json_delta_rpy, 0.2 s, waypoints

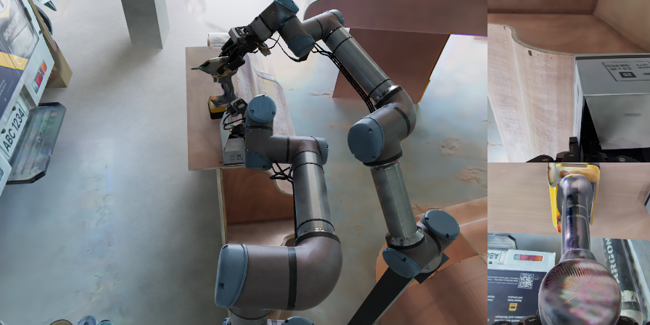R 798 31 497, 29 70 -65, -92 39 1, 52. L 585 58 350, 48 -21 -85, 47 88 5, 4. Camera -133 596 1272, 52 -38 -77, -58 -82 1

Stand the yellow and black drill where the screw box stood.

{"right": {"position": {"x": -0.2, "y": -0.1, "z": 3.8}, "rotation": {"roll": 0.1, "pitch": -0.4, "yaw": 0.0}, "grip": 0.13}, "left": {"position": {"x": -0.1, "y": -0.1, "z": 2.2}, "rotation": {"roll": -0.1, "pitch": -0.2, "yaw": 0.0}, "grip": 0.00}}
